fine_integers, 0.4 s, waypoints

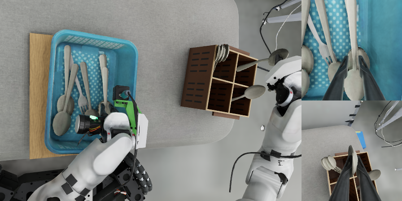R 372 -376 299, 65 -48 -59, -38 -87 30, 7. L 263 -35 69, 41 -15 -90, -13 -99 10, 16. Camera 312 193 716, -5 -47 -88, -1 -88 48
37248,-37625,29902,24400,-3214,10939,683,26323,-3508,6861,29393,-1547,6530,1647

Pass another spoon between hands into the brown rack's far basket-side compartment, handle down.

37364,-36543,20464,22893,-4078,9476,0,26244,-3728,4717,29405,-1562,6236,1299
